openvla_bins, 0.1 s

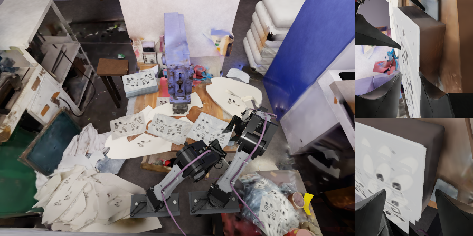R 286 97 1062, -50 20 84, 73 61 29, 69. L 212 133 1024, 62 -47 63, -15 71 68, 23. Camera 1014, -2 -50 -87

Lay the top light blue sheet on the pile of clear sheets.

128 128 128 128 128 128 198 128 128 128 128 128 128 66
